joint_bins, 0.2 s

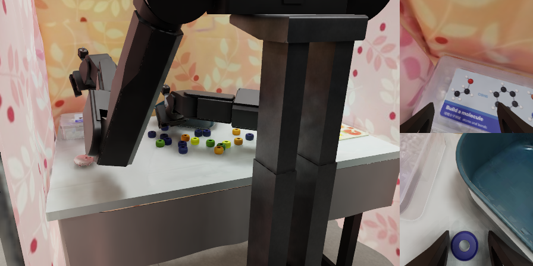R joints -27 -7 54 -71 -16 -45 47, 492 85 19, 71 12 -70, 16 -99 -1, 41. L joints 22 -16 -3 94 10 18 -64, 541 336 145, 75 21 -63, 27 -96 1, 67. Camera -578 382 391, 87 -35 -34, -37 -93 1

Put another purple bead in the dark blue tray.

126 129 133 128 124 124 127 32 128 128 128 128 128 128 128 172
